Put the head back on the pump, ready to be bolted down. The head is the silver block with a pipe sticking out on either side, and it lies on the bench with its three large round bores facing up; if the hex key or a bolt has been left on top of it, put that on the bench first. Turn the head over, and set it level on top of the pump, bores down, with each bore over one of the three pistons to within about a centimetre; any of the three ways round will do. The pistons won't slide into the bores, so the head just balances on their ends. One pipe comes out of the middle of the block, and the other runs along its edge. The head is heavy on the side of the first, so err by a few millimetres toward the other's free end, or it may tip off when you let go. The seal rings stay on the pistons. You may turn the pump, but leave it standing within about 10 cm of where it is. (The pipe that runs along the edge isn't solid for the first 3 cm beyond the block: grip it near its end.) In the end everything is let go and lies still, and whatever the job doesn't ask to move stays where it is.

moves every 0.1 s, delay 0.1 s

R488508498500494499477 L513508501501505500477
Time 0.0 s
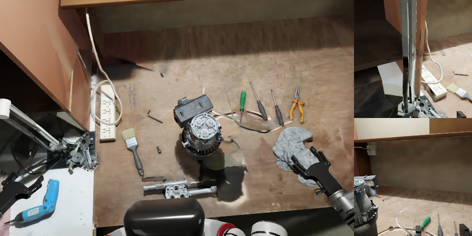C569 R595717301460529587591502541064e587718207 L383716284527559576594500466063e386708199

R476517495501488499477 L525517501503510500477
R473519495500487500486 L529519501503511500487
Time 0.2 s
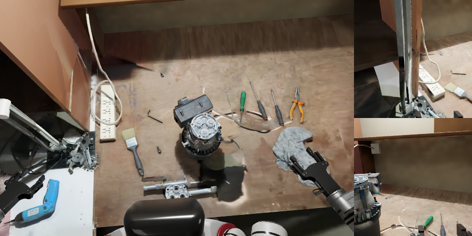C569 R590721300453529583587500549043e587719209 L388719284532557575591502460042e388710199

R473518495500488499500 L529519501503511500500
R472519494501487499500 L530520501503512500500
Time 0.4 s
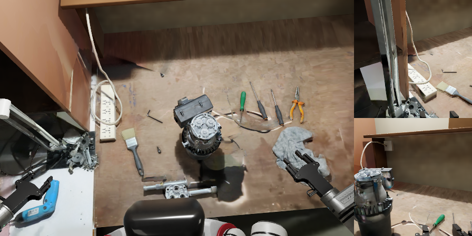C569 R586723299448530580584500554042e587720210 L393722284536556574589503454041e390714200

R474518494501487500500 L527519501502511499500e511511499
R474518493501487500500 L527518501503511500500e511509498
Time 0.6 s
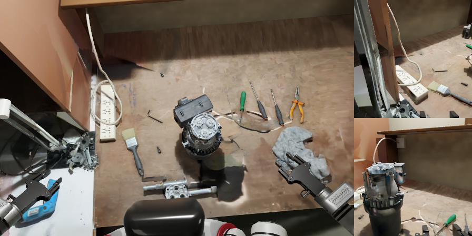C569 R579728298439529574577498564042e587721212 L400727284544554571583505445041e393717201

R473519492501486499500 L528519500504511500500
R475518493500488499500 L527518500503510499500
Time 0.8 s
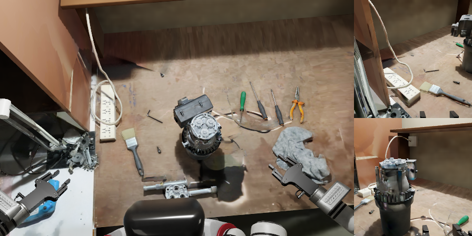C569 R575731297434529569572497570042e587722214 L404730284548553570580507440041e395719201

R476518493501488499500 L528518499503511499500
R474520491501486500500e503500505 L529520499504512500500
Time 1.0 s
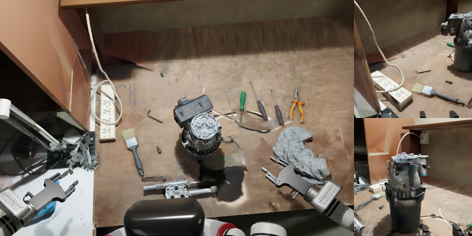C569 R570735295429530563565496576042e587723215 L410734284554551567575508434041e398722202

R476518491500487500500e505498503 L526518499503511499500e510506500
R480516492501488499500 L527518499503511499500e508504498
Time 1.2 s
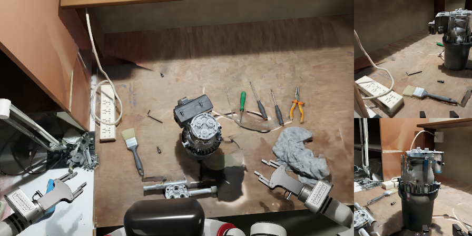C569 R565740293422530556557495582042e587723217 L416738283560549563568510428041e400724203

R477519491502486499500 L527520498503511500500
R478518491501487500500 L525518498503509499500
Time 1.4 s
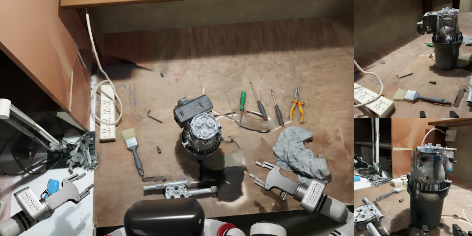C569 R559744291417530547547493588042e588724219 L423743283566548558560513421041e402726203

R478517491501488500500e505499507 L526518498503510499500
R477519489501486499500e506497508 L528520497504512499500
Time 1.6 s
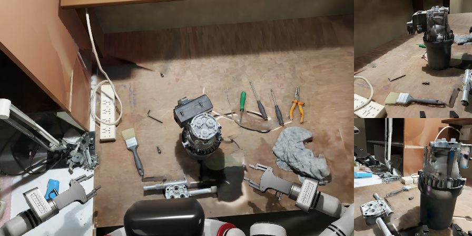C569 R554748289413529539538492592042e589724221 L428747282570546555554515417041e405728204

R483517491501488499500 L525517497503511499500e505503502
R482517491501488499500 L525518497503510499500e503502501
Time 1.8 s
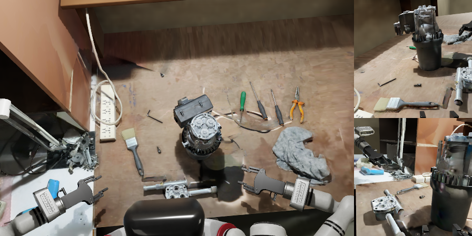C569 R551751288410530533532491594042e589723222 L432750281574544551548517414041e406729205

R479520488501486500500 L526520496504511500500
R481517490501487500500 L524518497503510500500
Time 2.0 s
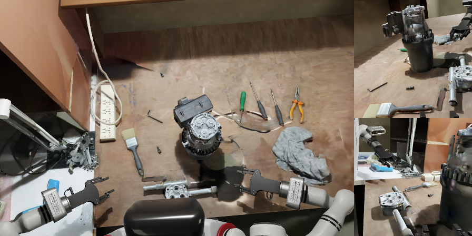C569 R547755286408530525523490597042e590724226 L437754280578543546541520411041e407729205

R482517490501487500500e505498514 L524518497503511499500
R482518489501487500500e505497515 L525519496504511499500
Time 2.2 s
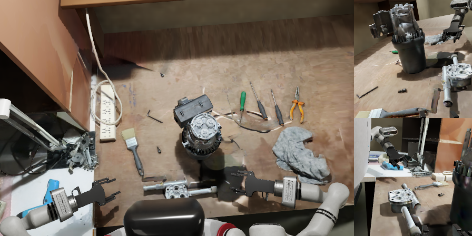C569 R543759283406530516513489599042e590725229 L442758280581542541534522409041e408731207

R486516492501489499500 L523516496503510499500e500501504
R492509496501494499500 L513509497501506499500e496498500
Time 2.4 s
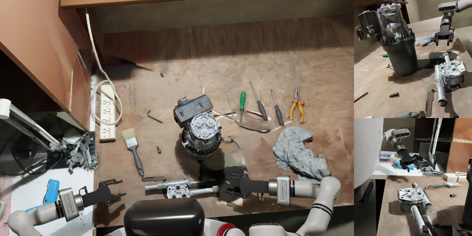C569 R539763281405531506502488599042e591724233 L449762278585539534525525407041e409731209

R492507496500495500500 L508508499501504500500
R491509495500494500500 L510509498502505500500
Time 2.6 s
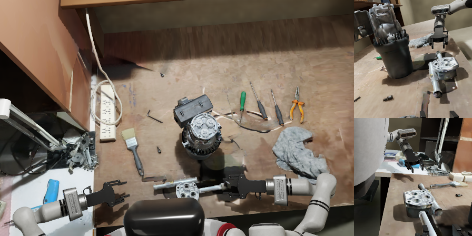C569 R538764280405531504500487599042e591724234 L450763278586539532523525406041e408731209

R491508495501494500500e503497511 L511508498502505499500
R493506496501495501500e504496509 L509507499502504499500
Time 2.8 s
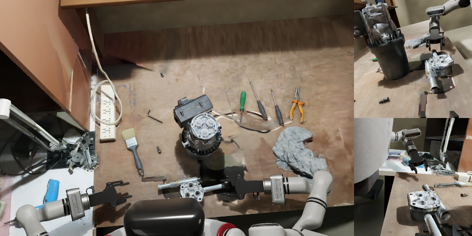C569 R535767279405531499494487599042e591724236 L452766277588538529519527406041e409732211

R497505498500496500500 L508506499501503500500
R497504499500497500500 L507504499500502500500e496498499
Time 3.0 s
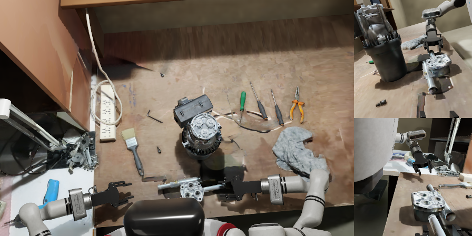C569 R535768278405530497492487599042e591724237 L453767277588538528518528406041e409732211

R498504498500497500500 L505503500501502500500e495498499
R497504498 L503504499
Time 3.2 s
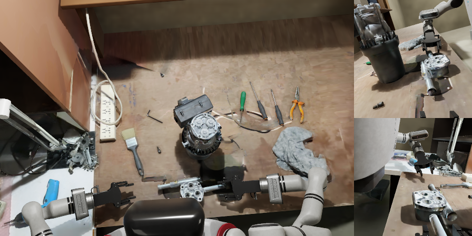C569 R534769278405530495490487599042e591724239 L455767277589538526516529406041e408732211

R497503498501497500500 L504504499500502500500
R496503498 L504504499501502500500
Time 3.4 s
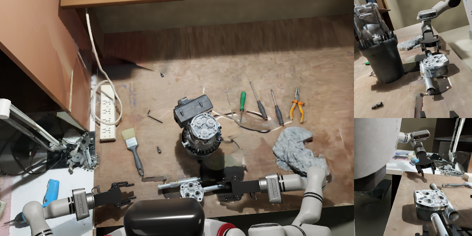C569 R534769278405530494489486598042e591724240 L455768277589538526515529406041e408732211

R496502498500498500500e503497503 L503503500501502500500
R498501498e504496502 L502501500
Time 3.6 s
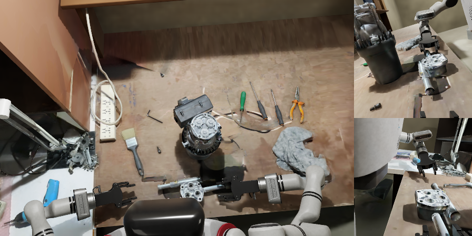C569 R533770277405530492487486598042e591724240 L456769276589538525514530406041e408732212

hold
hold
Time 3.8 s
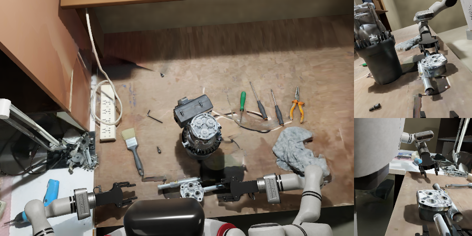C569 R533770277405530491487486598042e592723240 L456769277589537525513530406041e408732212

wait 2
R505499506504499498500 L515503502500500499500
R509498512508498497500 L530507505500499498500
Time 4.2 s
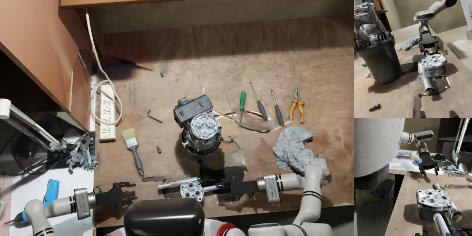C569 R533770277405531492486485598042e592723241 L457769277589537524513530405041e409732212

R508498511507498497500 L527506505
R511500506506499497500 L523503504500498497500
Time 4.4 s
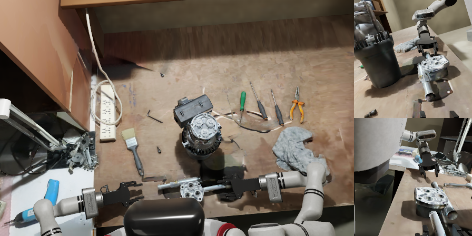C569 R535769280406533492485480597042e593722242 L463770277590536525514530406041e413734212

R514500503506499498500 L523502504500498497500e506500494
R514500502504499498500 L521502504500499497500e501498494
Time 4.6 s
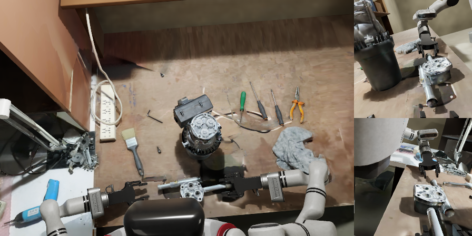C569 R538769281407536493483476596042e594721242 L468771278590534526516529406041e416734211

R509504503 L514503504
R506507504502499499500 L512504503
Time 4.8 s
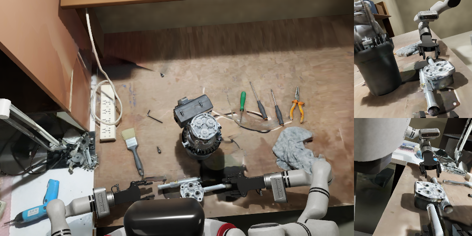C569 R541770281407537493483473595042e595720244 L473772279591533526517529406041e416734210

R504507502 L511503503500499499500
R503505501 L509503503e494497496
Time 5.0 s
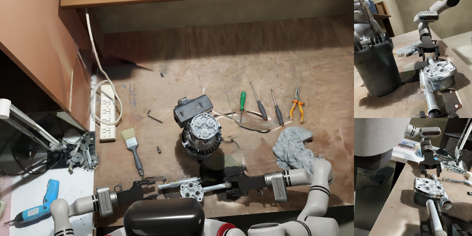C569 R541772282408538493482472594042e595720245 L476772279591532526517529406041e417734210

R502502500e504496502 L504503501e488495495
R500502500501500500500e504496500 L501503501
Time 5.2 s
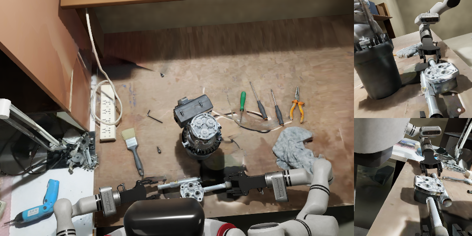C569 R542772282408538493481473594042e595719246 L477772280591531526517529406041e416734209

R500503503 L502503502
R500504501 L504502502
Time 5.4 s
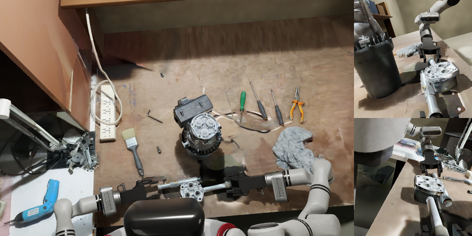C569 R542773282408538494482471594042e596719246 L477773280591532527517529406041e415734209

R499504501 L505502502e493497498
R499504501500499499500 L505502502e491496497
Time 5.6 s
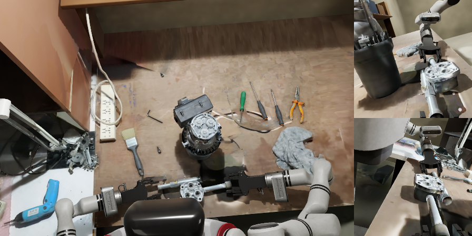C569 R542773283408538494482471594042e596719247 L478773280591532527518529406041e415734209

R498504501 L502503502
R499503500501500500460 L501502501500499500460
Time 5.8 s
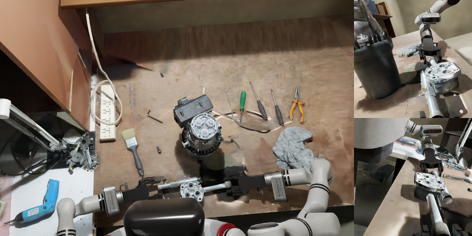C569 R542774283408539493481471594042e595719247 L480774280591532527518529406041e413733209

R499502499500500500460 L500501500500499500460
R499501499500500500473 L500500500500499500474
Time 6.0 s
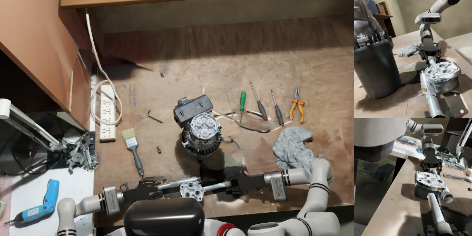C569 R542775283408539494481471594027e595719247 L480774280591532527518529406024e413733209

R499500499500500500475 L500500501500500500480
R499500499499500500474 L500500501500500500479
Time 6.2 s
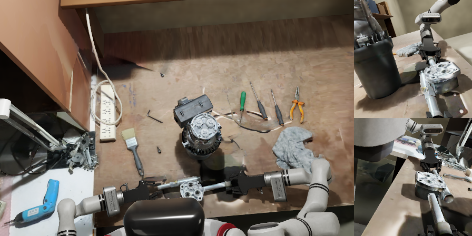C569 R542775283408539494481471594027e595719247 L480774280591532527518529406022e414733208

R499500499499500500474 L500500501500500500479
hold
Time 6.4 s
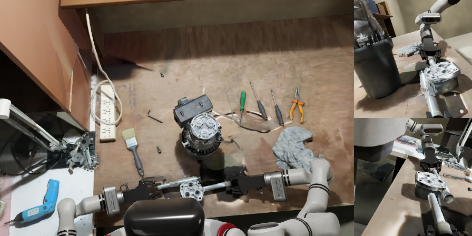C569 R542775283408539494481471594027e595719247 L480774280591532527518529406022e413733208

hold
hold
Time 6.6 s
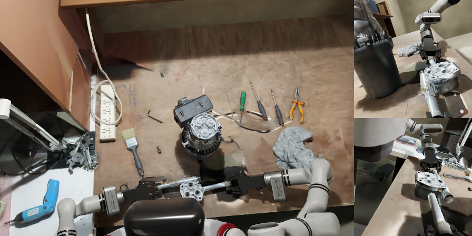C569 R542775283408539494481471594027e595719247 L480774280591532527518529406022e413733209

hold
R499491498493500501490 L500492501494501497490
R499481497486500502490 L500484501487502494490
R499472498484500503490 L500476502485502493490
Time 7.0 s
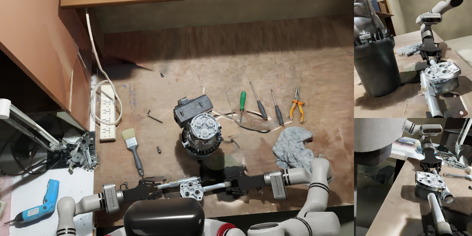C569 R542773282408538491482479596027e595718248 L479772281592532524518521404022e412733210

R499469498483500502490 L500475501485503493490
R499469498483501502490 L500474501485503492490
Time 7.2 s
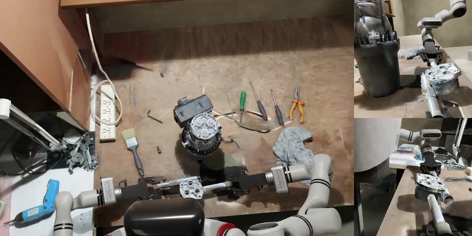C569 R542768282407535487483492598027e596717250 L479768281593530519518507402022e409733214

R499470499483501502490 L501475501484503492490
R499470500483502502490 L501474502484502493490e483494518
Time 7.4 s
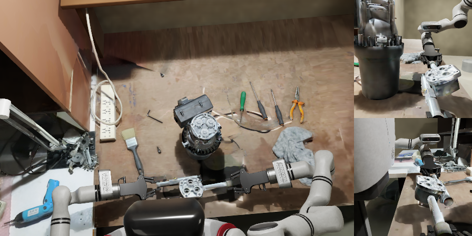C569 R541762281407532484485506599027e597715252 L479764281595528514517494402022e406732218

R499469500483502503490 L500473502484502493490e484494517
R499470501483502503490e507487508 L501474502484502493490
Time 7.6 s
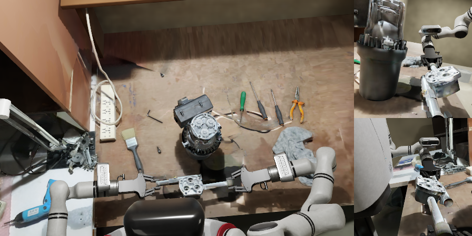C569 R541756281406528481486520597027e598714253 L479759282596525510515480403022e403731222

R499470502483502502490e507486507 L501474502484502494490
R500470504483503502490 L501473503484501494490
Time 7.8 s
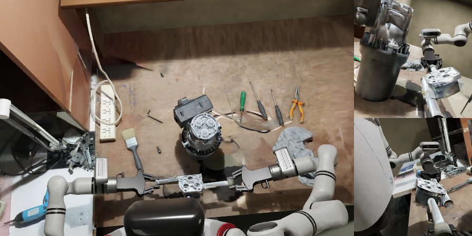C569 R541751281405524479488533594027e599712255 L479754282597523506514467407022e401730225

R499471504483503502490 L501473503484501493490
R500472504483503502490 L501474504484501494490
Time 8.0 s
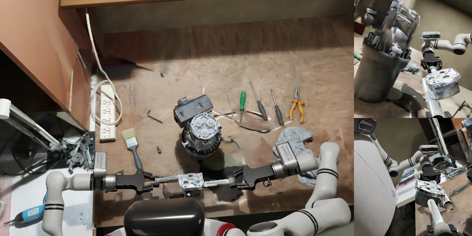C569 R541744282404519478490549587027e600710256 L479749283598519503512451413022e399729229

R500472505484503503490 L501473504484501494490
R500472506483503503490 L501473505483500494490
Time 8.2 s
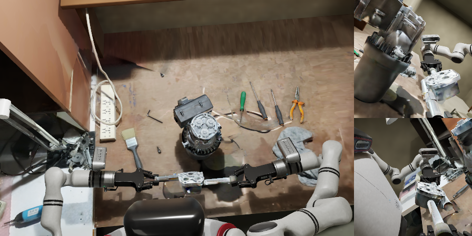C569 R541740282404516478491557581027e600709256 L479745284598517501511443419022e398728231

R500473506483503502490e507487503 L502474505483500495490
R500473507484504502490e508486501 L502474505484499495490
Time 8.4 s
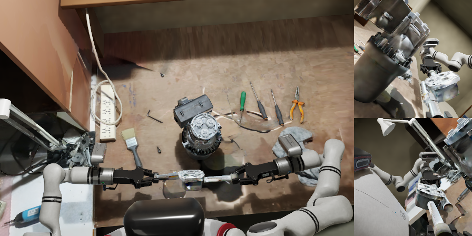C569 R541733284403510479492571570027e601707257 L480740285599514498509429430022e396727234

R501472509484504502490 L502474506484499495490
R501475509483504502490 L502475507483499496490
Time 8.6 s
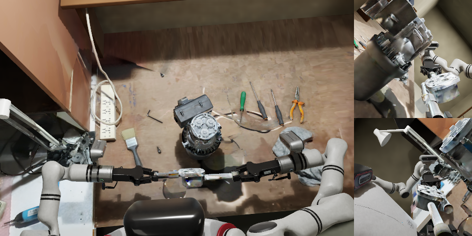C569 R541728285402506481494579560027e603705257 L480735286599511498508421440022e395725236

R501476509483504502490 L502475507483499496490
R502476509483504501490 L503475507484498496490
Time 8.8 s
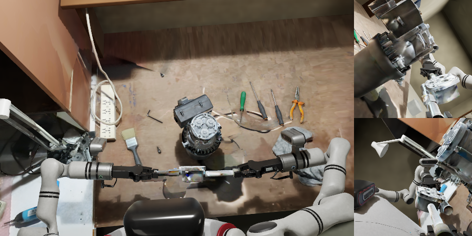C569 R542723287401503483494587549027e603703257 L480731288600509497507413452022e394724237

R502477510483504501490 L503476507484498496490
R502478511484504501490 L503477508483497497490
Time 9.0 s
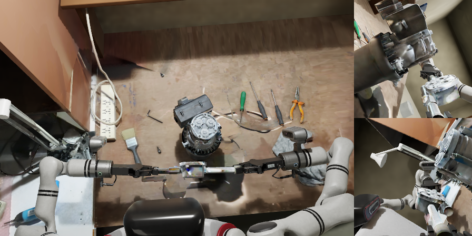C569 R542720289401501485495592539027e604702256 L481727289600508498506408461022e393723238

R502479512484504501490 L503477508483497497490
R502479512483504501490 L503478508483497497490e497496504
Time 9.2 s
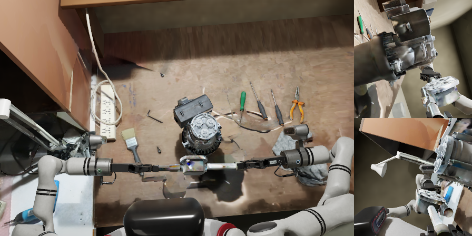C569 R543715291401498489495597523027e605701256 L481722291600506500506403477022e392722239

R502480512483504500490e507485497 L503478508483497498490
R503481513484505500490e508484497 L503478509484497498490
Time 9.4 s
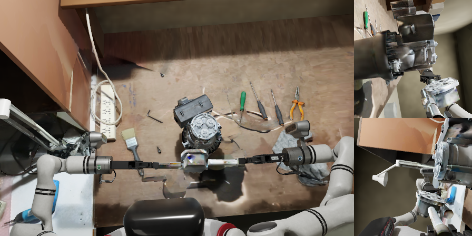C569 R543712293400496491495599513027e606699256 L482720292600506501506401488022e391721239

R503481514483505500490 L503479509484497498490
R503483514483504499490 L504481509483497498490
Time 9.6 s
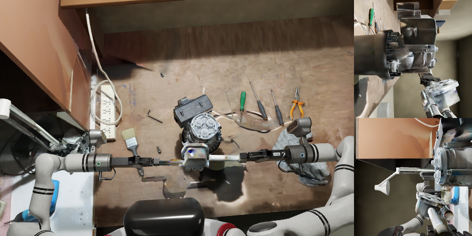C569 R544707297400495496495600496027e607695255 L483715294600505503505400505022e389719240

R503484514483504499490 L504481509483496499490
R503486514483504499490 L503482510483496499490
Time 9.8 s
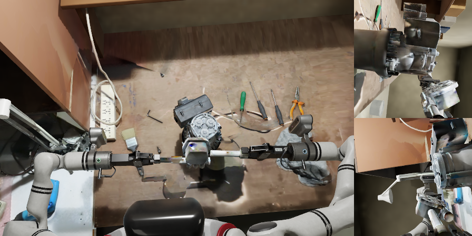C569 R544705299400495499496599485027e608693254 L483712295600506504505401515022e388717241

R502487514484504498490 L503484510484497499490
R502488515484504498490 L503485510484496500490
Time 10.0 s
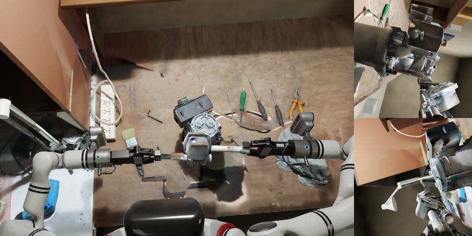C569 R545702303400497504496595469027e609690254 L484709298600507507504405532022e386714243

R503489515483504498490 L504484510483496500490
R503491515483504497490 L503486511483496501490
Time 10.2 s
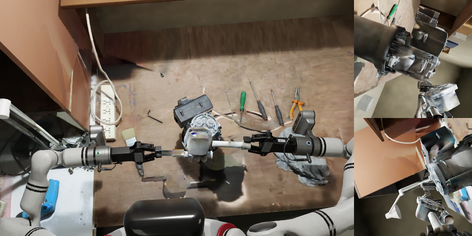C569 R546701305400498506496591459027e610688254 L484707300599508508504409541022e384712244

R502491516484504497490 L503487511484496501490
R502493516484504496490 L503489512484496501490e494484511
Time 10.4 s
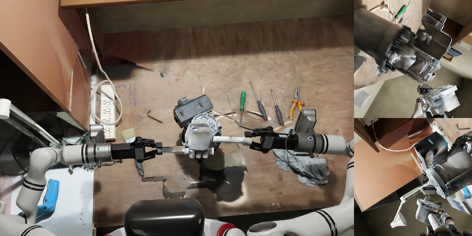C569 R547699309401502510496583444027e610685255 L485704302599512511504417556022e382707246

R502495516484504496490 L503491512483496501490
R502496514484503496490 L503492512484496502490
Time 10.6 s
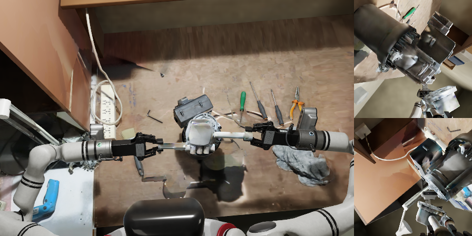C569 R547699312401505512496577436027e610682255 L486703304598514511503424565022e381704248

R502497514483503495490 L502493511484497503490
R501498513484503495490 L502494511484497503490
